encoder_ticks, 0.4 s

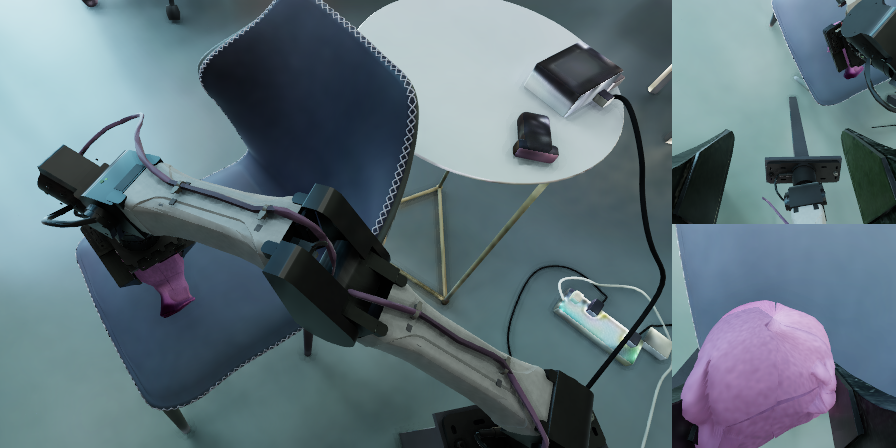R joints 55 162 146 -55 5 24, 331 182 549, 26 22 -94, 50 -86 -7, 67. L joints 12 87 109 -86 6 10, 280 332 899, 45 -1 -89, 0 -100 1, 87. Camera 31 -6 1162, 47 -16 -87, -19 -98 8
2670,3894,3709,1426,2101,2325,67,2181,3032,3290,1067,2113,2166,87

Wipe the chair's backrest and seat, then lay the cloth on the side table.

2671,3844,3708,1383,2104,2326,62,2181,3032,3290,1067,2113,2166,87
